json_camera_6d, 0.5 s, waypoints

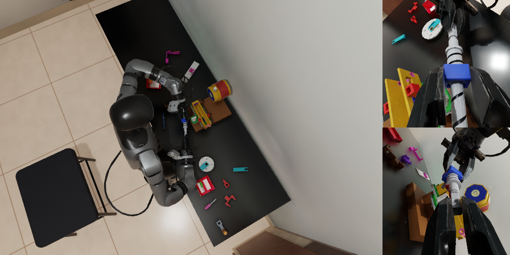R -28 44 1181, -4 -99 14, 46 -14 -88, 10. L -35 -36 1183, 24 92 31, -90 9 42, 26. Camera 1257, 0 -28 -96
{"right": {"position": [-0.028, 0.044, 1.181], "rotation": [-0.886, -0.027, -0.462, 0.461, -0.142, -0.876], "gripper": 0.010}, "left": {"position": [-0.035, -0.036, 1.183], "rotation": [-0.357, 0.376, -0.855, -0.904, 0.092, 0.418], "gripper": 0.026}}

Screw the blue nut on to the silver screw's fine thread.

{"right": {"position": [-0.027, 0.046, 1.180], "rotation": [-0.047, -0.130, -0.990, 0.998, -0.044, -0.042], "gripper": 0.000}, "left": {"position": [-0.036, -0.033, 1.181], "rotation": [-0.415, 0.374, -0.829, -0.874, 0.090, 0.478], "gripper": 0.000}}
